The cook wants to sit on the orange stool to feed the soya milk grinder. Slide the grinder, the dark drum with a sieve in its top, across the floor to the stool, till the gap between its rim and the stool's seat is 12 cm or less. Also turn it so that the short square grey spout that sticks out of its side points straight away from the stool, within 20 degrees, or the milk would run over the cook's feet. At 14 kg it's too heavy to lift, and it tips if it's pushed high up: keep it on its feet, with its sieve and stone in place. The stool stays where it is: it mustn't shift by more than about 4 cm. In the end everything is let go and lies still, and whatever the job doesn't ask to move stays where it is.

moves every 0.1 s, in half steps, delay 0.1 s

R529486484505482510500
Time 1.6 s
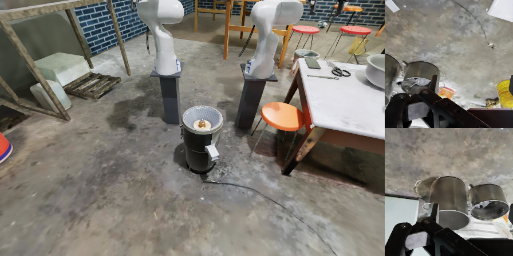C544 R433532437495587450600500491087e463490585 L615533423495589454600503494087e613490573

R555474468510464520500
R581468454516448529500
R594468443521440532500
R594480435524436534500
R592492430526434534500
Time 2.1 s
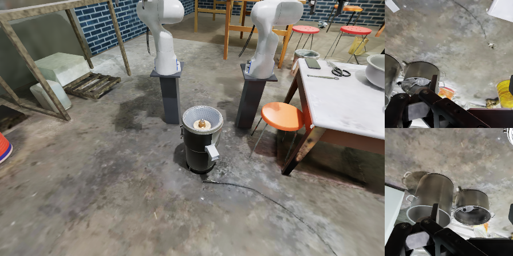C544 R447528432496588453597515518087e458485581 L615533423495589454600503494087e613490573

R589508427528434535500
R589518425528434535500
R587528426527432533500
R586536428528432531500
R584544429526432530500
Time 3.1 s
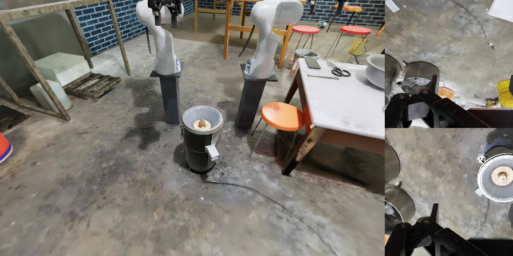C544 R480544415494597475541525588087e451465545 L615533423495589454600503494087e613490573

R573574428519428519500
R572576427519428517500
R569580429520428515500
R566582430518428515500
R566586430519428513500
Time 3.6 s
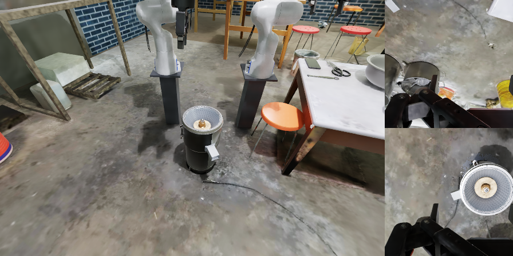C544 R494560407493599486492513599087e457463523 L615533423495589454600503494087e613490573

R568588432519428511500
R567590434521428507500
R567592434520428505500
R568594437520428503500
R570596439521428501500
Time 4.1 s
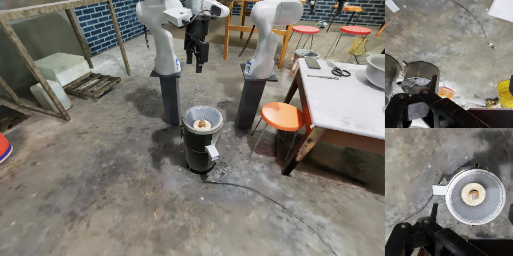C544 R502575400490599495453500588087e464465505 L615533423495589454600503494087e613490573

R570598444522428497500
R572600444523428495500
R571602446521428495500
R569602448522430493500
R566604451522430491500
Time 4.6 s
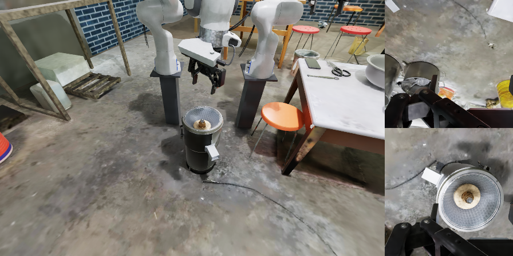C544 R512594395489599504419489558087e472473488 L615533423495589454600503494087e613490573

R561606451525430489500
R558606454525430489500
R555608456525430488500
R554608461525430488500
R551608463525430488500
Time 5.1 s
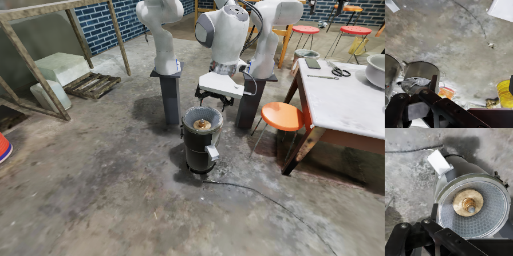C544 R520613390490599513402488516087e478486472 L615533423495589454600503494087e613490573

R547608463525430488500
R542610464525430488500
R538614464524434487500e491632408
R534618467522436486500e454652400
R529620470517456489500
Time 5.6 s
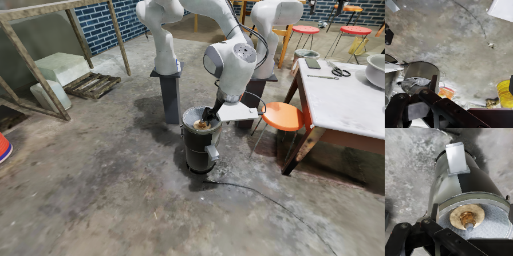C544 R527633389487597523404494472087e479504458 L615533423495589454600503494087e613490573

R524622472512478489500
R514604477507490492500
R513584486504494495500e481594464
R515548486501494496500e481564476
R516522484
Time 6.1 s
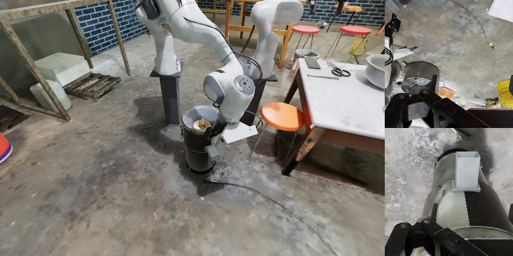C544 R529652388488596527408500461087e475520449 L615533423495589454600503494087e613490573

R508504482
R506498483
R504496489
R505498491
R502502494
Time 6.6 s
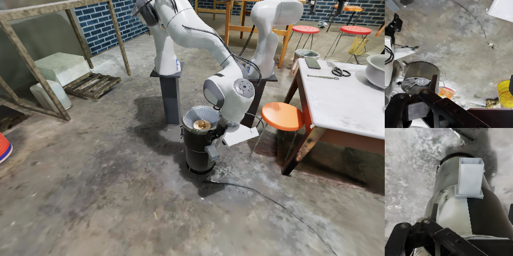C544 R530652386490596526408501461087e473524447 L615533423495589454600503494087e613490573

R501504496
R499504497
hold
hold
hold
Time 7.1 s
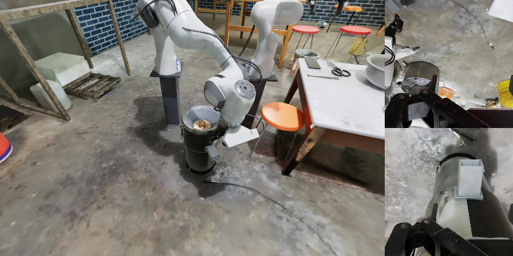C544 R530653386490596527407501462087e473526447 L615533423495589454600503494087e613490573

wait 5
R493536508
R486572516
R482602521
R483622524e482572483
R489618519e480576485
R497606516495502496500
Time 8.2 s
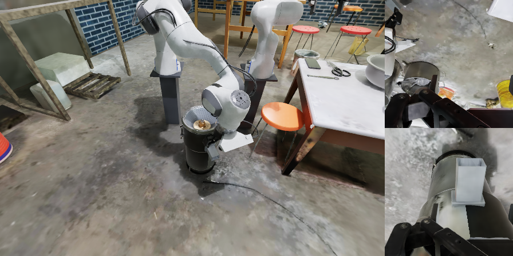C544 R526667391486595528408498461087e472532446 L615533423495589454600503494087e613490573

R504586508496504494500
R508570503496502494500
R509554499496502494462e485550495
R510546497494502494462e480546495
R512534496496502494466
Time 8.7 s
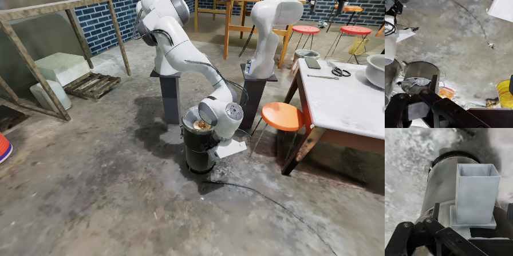C544 R524680394486595527408498462069e470542444 L615533423495589454600503494087e613490573

R510524495498502493476
R511514493498502493486
R513508494498500495500
R512506496
R512506496
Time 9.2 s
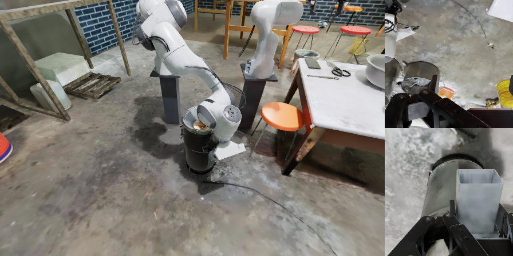C544 R524681393488595527407499462049e468544444 L615533423495589454600503494087e613490573

R510508497
R510508497
R509506499
R508506501
R508504501
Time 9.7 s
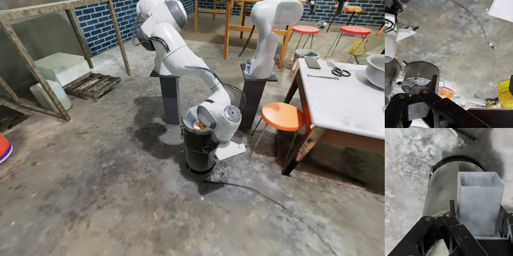C544 R525682393488596526407499462050e468545444 L615533423495589454600503494087e613490573

R508504503
R508502503
R508502503
R476504496499498504500
R447504488499498508500
R444508489499498510500
R421508483500502513500
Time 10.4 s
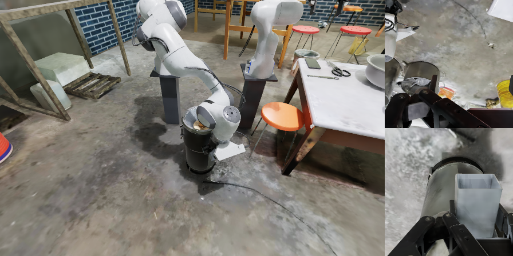C544 R524683392488596526407499462050e467545444 L615533423495589454600503494087e613490573

R393508478500506517500e461502495
R382508474500508519500e455502495
R372506473500512519500
R362506471499516521500
R352504470499516523500
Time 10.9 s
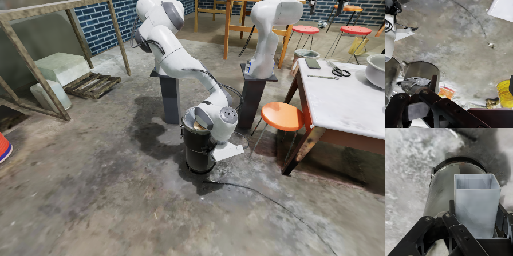C544 R523683392492596527406501467050e465546444 L615533423495589454600503494087e613490573

R359504473499512523500
R358502476500512523500
R352500481500516523500e446486496
R355494480500514523500e446484498
R350498482503516522500
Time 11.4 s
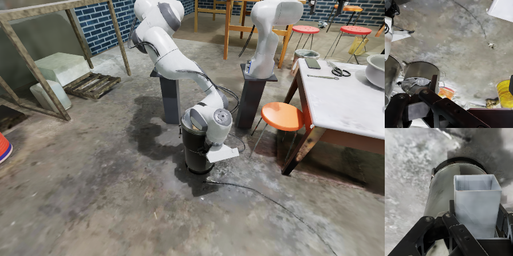C544 R519684390494596527403501475050e461547443 L615533423495589454600503494087e613490573

R350500486503516522500
R353500492503516522500
R353500496502516524500
R356496501505516523500
R352496500504516525500e451472500
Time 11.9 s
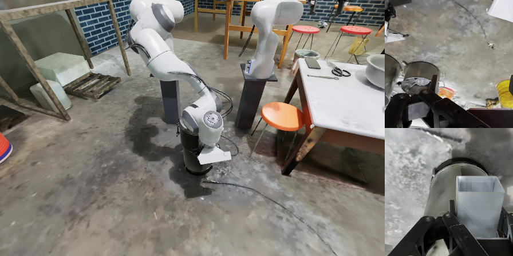C544 R514685389497596528401501484050e456548443 L615533423495589454600503494087e613490573

R358496500504514525500
R358490502505512523500
R358488506505514523500
R355488509505516523500e450460504
R357486510504514525500
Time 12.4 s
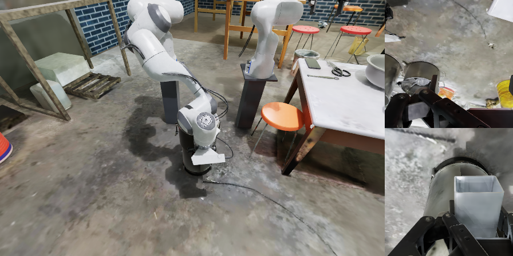C544 R509685388499596529400501493050e452548443 L615533423495589454600503494087e613490573

R350488512507514523500
R351488516507514523500
R349492520507516523500
R359490521507512523500
R356490524507512523500
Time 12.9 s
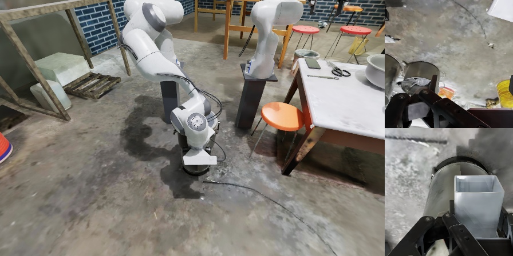C544 R503685387502596529400502503050e447547444 L615533423495589454600503494087e613490573

R355490528507514523500
R352486531509516524500
R354486532509514524500e459446507
R356486531509512524500
R353484534509512524500
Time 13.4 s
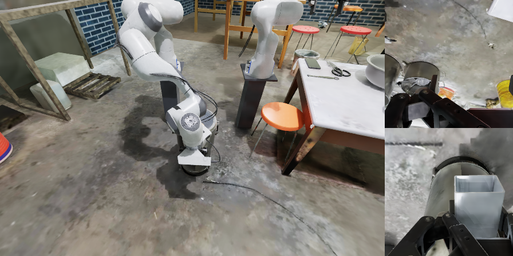C544 R501685387506596528401503510050e444547444 L615534423495589454600503494087e613490573

R352484536510510527500e464444507
R357482535511508525500e466442507
R356480537511510525500
R361480541511514525500
R359482547511516523500
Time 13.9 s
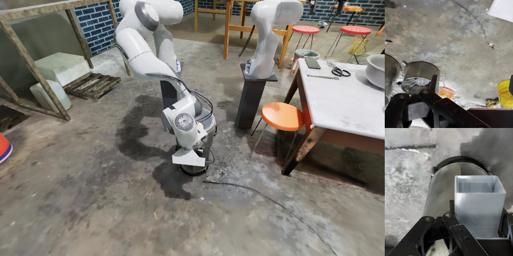C544 R496685388506596528401502517050e441546445 L615534423495589454600503494087e613490573

R366482545511512523500
R363480548512512521500
R362482552514514522500
R366486551514512522500
R365486555514514522500
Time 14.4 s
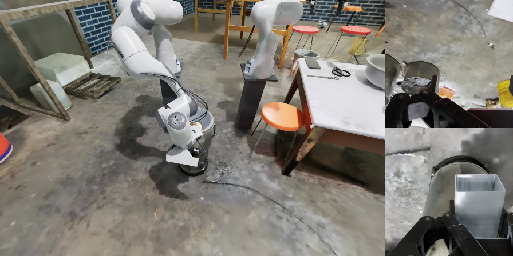C544 R492685389509596528403502525050e437544445 L615534423495589454600503494087e613490573

R363486559514514522500
R368488558514512522500
R367488562514514522500
R365486566514516522500
R372486564514512522500
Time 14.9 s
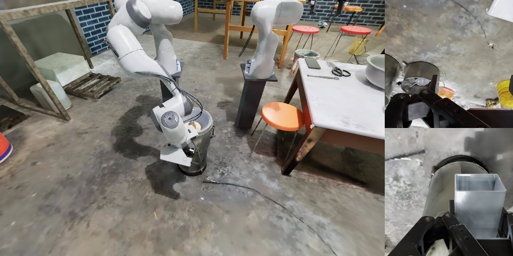C544 R487685390511596527406502533050e433543446 L615534423495589454600503494087e613490573

R371482568516512522500
R370478571516514520500
R375482569516512520500
R373484575516514520500
R371486578516516520500
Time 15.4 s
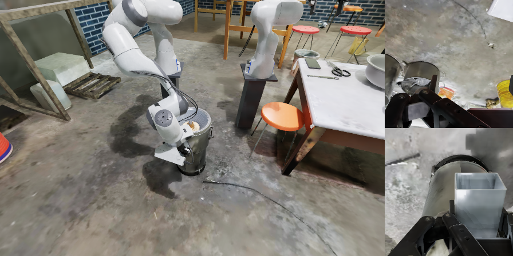C544 R483685391514596526409502541050e430541447 L615534423495589454600503494087e613490573

R377486576516510520500
R375488580516512520500
R376488584519514519500
R381484582519512519500
R377486587519514519500
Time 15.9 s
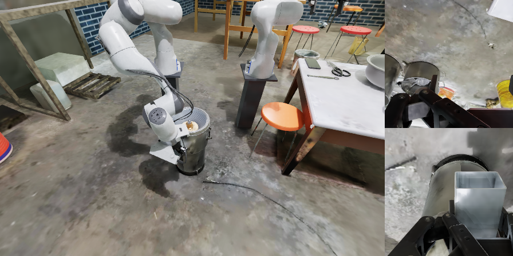C544 R479685393516596525412502548050e427539449 L615534423495589454600503494087e613490573

R385486583519510519500
R383484587519512519500
R381482592519514519500
R387484590519512519500
R385484594519514519500
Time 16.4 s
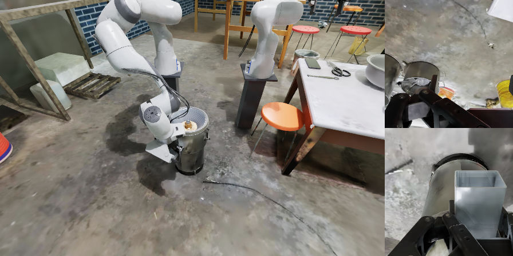C544 R476685396518595524417502555050e423537450 L615534423495589454600503494087e613490573

R390488591519510519500
R389488595519512517500
R387488601519514517500
R392488598521512518500
R390486604521514518500
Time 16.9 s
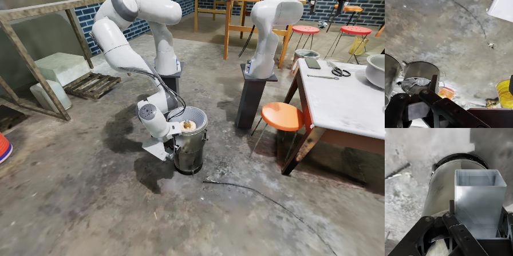C544 R473685397520595522420502560050e421536451 L615534423495589454600503494087e613490573

R398484598521510518500
R396482604521512518500
R396484610522514516500
R400486607522512516500
R411486592520510515500
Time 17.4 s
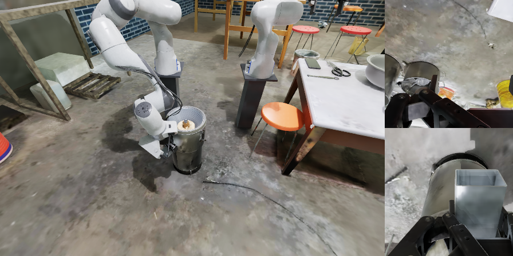C544 R469684400521595521425502566050e419534453 L615534423495589454600503494087e613490573

R425484578516506514500
R432486568516504514500
R437484561514502513500
R438488557513502513500
R442490552513504513500
R444490546511504512500
R448488541511504512500
R448488539509504511500
R448488539509504511500
R448488539509504511500
R448490539509504511500
R448490539509504511500
R500500500500500500500
hold
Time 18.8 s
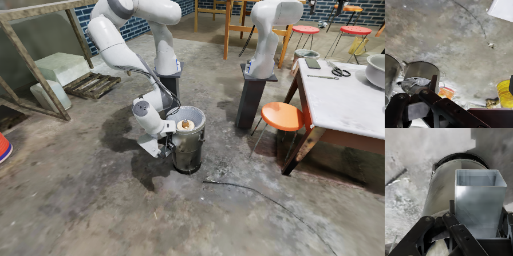C544 R469684400522595520427503568050e417534453 L615534423495589454600503494087e613490573

hold
R494502506
R494502506
R496502507
R494502506
R494502506
R494502506
R496502507
R494502506
R496502507
R494500506
R494500506
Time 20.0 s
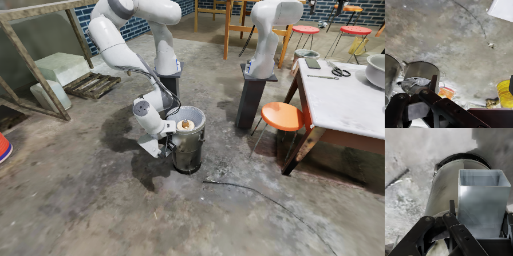C544 R469685400523595520427503568050e418534453 L615534423495589454600503494087e613490573

R494498504
R494498504
R494496504
R494496504
R495496502
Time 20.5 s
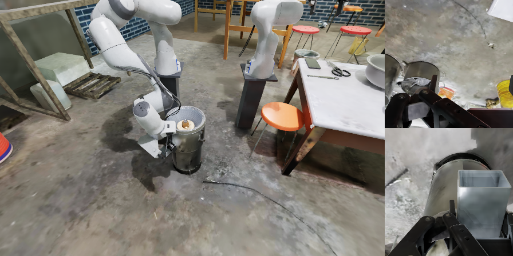C544 R469685400522595520427503568050e418534453 L615534423495589454600503494087e613490573

R495494502
R497494503
R497494503
R497494503e492498504
R497496503
R498496506
R498498506
R498498506
R499498504
hold
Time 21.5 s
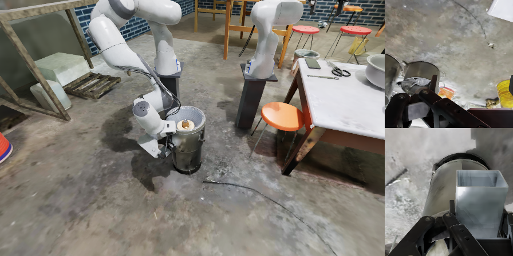C544 R469685400522595520426503568050e418534453 L615534423495589454600503494087e613490573

hold
hold
hold
hold
hold
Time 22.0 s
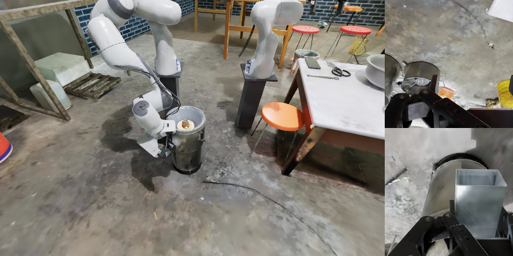C544 R469684400522595520426503567050e417534453 L615534423495589454600503494087e613490573

hold
R483508524506500502500
R466516550513498506500
R451522576520502505500
R435528602526506505500
R431530609528506505500
R429530615529510502500
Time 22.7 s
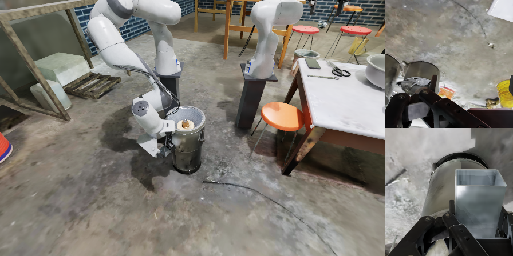C544 R467684401523595521428502569050e416534454 L615534423495589454600503494087e613490573

R428526623532512498500e454500529
R429526619530512498500
R428524630534516495500e448500533
R429524626532514494500
R435522626532512494500
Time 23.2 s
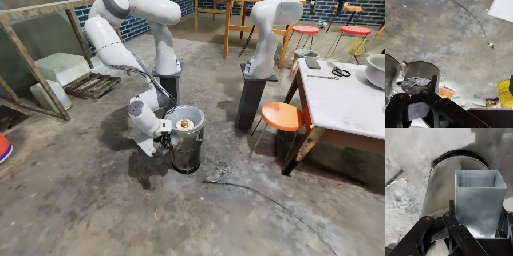C544 R463684405527594523434500575050e412534457 L615534423495589454600503494087e613490573

R448516620529510491500e455498533
R449514624529514489500
R453510625530514487500
R460506622528512486500
R463504627529516483500e448494546
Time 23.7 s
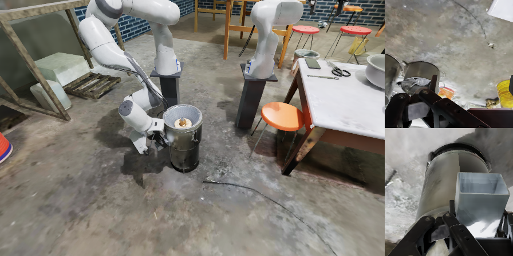C544 R460684409532591524441499581050e405535462 L615534423495589454600503494087e613490573

R462504635531520479500e439496555
R466504636526516479500
R475506629524512481500e446500551
R480506631524514479500e448502552
R485506630522512478500e453500551
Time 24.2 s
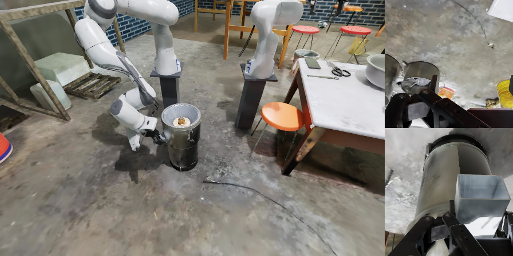C544 R456684416543587524453499588050e398536468 L615534423495589454600503494087e613490573

R487506637523514476500
R489508636521512476500
R497510630519512477500
R504512622517510476500
R511510616515510475500
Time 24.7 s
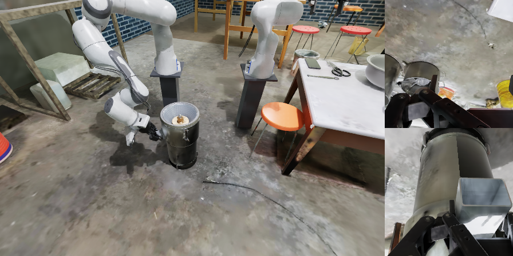C544 R452684426555581522467497594050e390538477 L615534423495589454600503494087e613490573

R516504613513510475500
R518502612513510475500
R522504613511510474500
R524506614511510474500
R529502614509510474500
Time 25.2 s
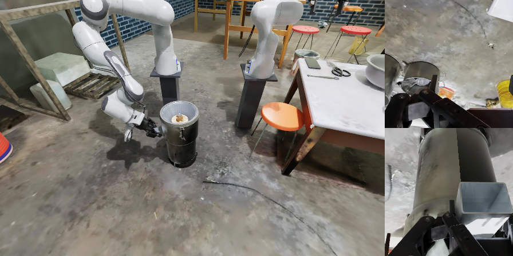C544 R450684432565574517479496598050e384541486 L615534423495589454600503494087e613490573

R531502612508508475500
R533502613507508475500
R537506614506508477500
R539508615505508479500
R540510617505508480500
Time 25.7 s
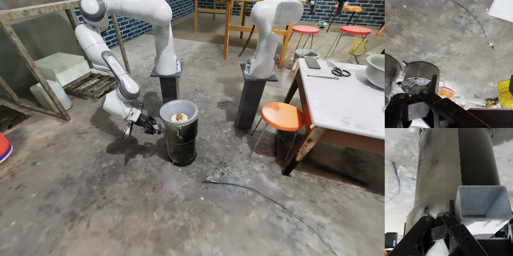C544 R450683438572569508492497600050e379543497 L615534423495589454600503494087e613490573

R544514619505510485500
R547514626505512487500e484506552
R549514633505516487500e484506560
R551512634506516487500
R554506626508514488500
